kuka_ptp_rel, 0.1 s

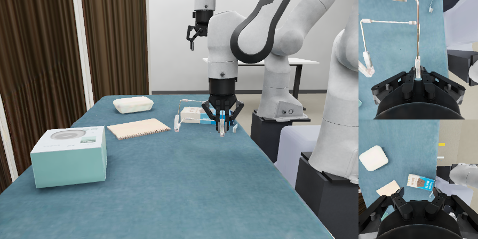R joints 0 -40 0 -153 0 113 45, 336 -250 303, 1 0 -100, -100 0 -1, 85. L joints -26 -11 8 -166 3 152 35, 313 145 89, -5 1 -100, -98 19 5, 13. Camera 467 909 360, -2 -95 -31, -100 2 0

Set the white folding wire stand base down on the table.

L: PTP_REL {A1 1.61, A2 1.26, A3 -0.41, A4 1.50, A5 -0.14, A6 -0.28, A7 -4.68}
L: GRIP(0.0)
